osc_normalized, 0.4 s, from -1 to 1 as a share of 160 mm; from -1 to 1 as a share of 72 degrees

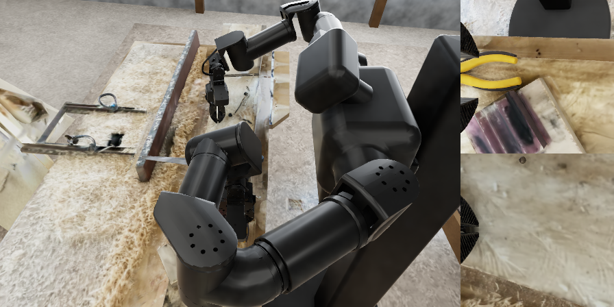R 358 -438 12, 1 0 -100, 96 29 1, 6. L 240 73 103, 2 -17 -98, 100 7 0, 42. Camera 202 581 885, 7 -69 -72, -99 -10 0

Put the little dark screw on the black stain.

[-0.031, 0.045, 0.186, 0.002, 0.008, 0.030, 1.00, 0.000, 0.000, 0.000, 0.000, 0.000, 0.000, 0.20]
